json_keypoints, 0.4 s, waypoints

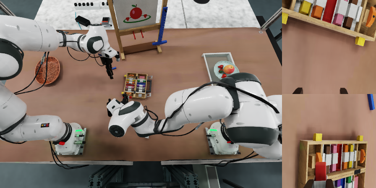R 218 127 134, 68 0 -73, 73 1 68, 17. L 409 252 112, -40 -7 -91, -90 -16 41, 47. Camera -58 18 928, 36 1 -93, 0 -100 -1
{"right": {"points": [135.9, 126.9, 221.6, 204.1, 127.3, 121.2, 231.0, 127.5, 146.2]}, "left": {"points": [457.1, 260.1, 221.4, 379.1, 246.6, 125.2, 439.1, 257.3, 98.2]}}

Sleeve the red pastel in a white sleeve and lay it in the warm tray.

{"right": {"points": [294.7, 117.5, 220.9, 313.1, 117.3, 101.9, 332.6, 115.9, 106.7]}, "left": {"points": [526.9, 304.7, 210.8, 494.0, 293.4, 91.3, 556.4, 315.0, 90.3]}}
